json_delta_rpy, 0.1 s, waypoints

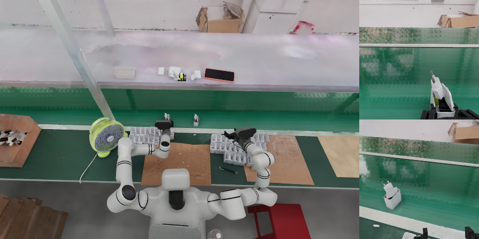R 430 -312 158, 77 24 -58, 31 -95 1, 62. L 571 91 43, 88 3 -47, 3 -100 0, 30. Camera -159 -4 1146, 56 1 -83, 3 -100 1

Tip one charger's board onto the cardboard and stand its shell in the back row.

{"left": {"position": {"x": -1.1, "y": 0.2, "z": -1.2}, "rotation": {"roll": 0.1, "pitch": 0.4, "yaw": 0.3}, "grip": 0.00}}
